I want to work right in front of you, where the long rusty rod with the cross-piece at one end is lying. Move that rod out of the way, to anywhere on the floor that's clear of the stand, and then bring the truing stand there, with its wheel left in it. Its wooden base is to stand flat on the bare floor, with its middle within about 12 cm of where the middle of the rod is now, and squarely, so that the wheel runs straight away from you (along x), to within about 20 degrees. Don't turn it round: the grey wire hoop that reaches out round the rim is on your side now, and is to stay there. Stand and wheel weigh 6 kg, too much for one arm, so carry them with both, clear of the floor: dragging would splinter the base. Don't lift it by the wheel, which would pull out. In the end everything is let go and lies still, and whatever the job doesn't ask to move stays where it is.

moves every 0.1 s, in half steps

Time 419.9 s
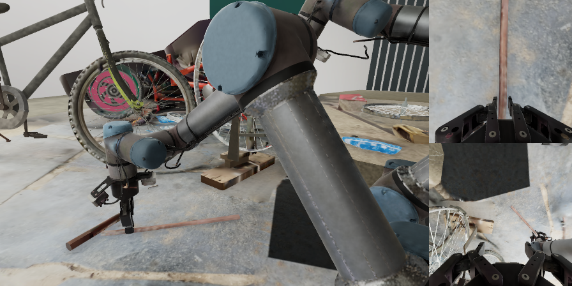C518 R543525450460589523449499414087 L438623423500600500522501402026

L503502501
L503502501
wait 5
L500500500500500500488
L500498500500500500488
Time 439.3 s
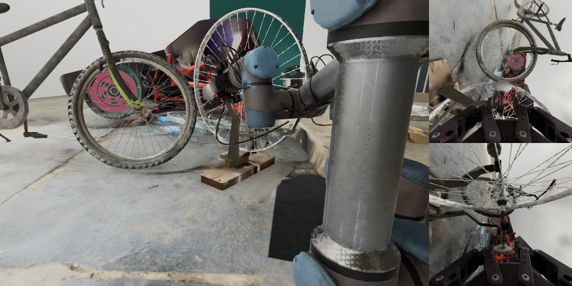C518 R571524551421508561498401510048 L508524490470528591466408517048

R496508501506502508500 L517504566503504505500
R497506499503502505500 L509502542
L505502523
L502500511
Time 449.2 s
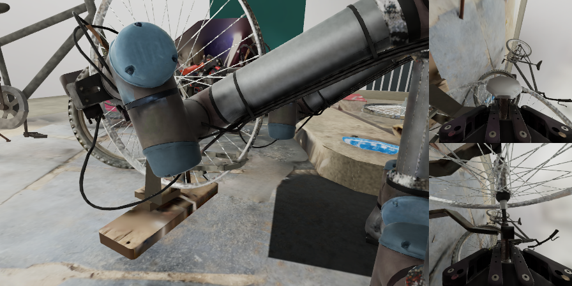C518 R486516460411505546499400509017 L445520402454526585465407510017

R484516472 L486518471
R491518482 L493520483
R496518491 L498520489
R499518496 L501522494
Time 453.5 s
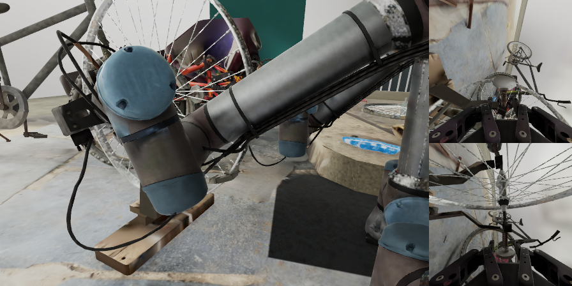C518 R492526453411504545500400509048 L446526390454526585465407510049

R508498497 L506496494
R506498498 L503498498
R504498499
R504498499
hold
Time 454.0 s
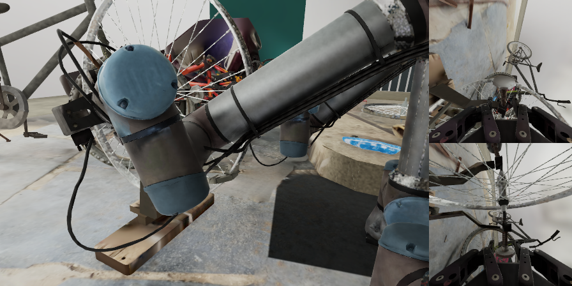C518 R493525453411504545500400509048 L446526389454526585465407510049

hold
hold
hold
hold
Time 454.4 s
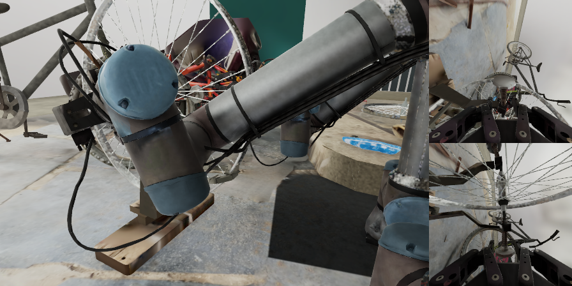C518 R494525453411504545500400509048 L446526389454526585465407510049

hold
hold
hold
hold
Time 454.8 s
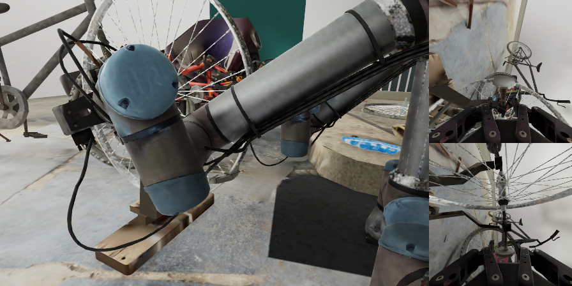C518 R494525453411504545500400509048 L446526389454526585465407510049

hold
hold
hold
hold
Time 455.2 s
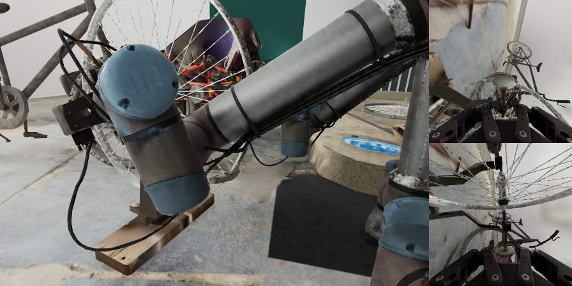C518 R494525453411504545500400509048 L446526389454526585465407510049

done
